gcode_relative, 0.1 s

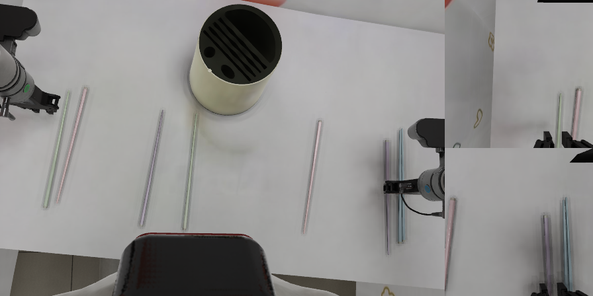R 185 -425 36, 0 0 -100, -4 -100 0, 18. L 337 271 69, -1 0 -100, -9 -100 0, 19. Camera 144 11 905, 14 -9 -99, 0 -100 9

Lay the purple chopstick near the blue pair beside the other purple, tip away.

T1 G91 G1 X-0.1 Y0.3 Z-3.0 A0.0 B0.0 C0.0 S17.7
T2 G91 G1 X0.0 Y0.0 Z0.0 A0.0 B0.0 C0.0 S19.0
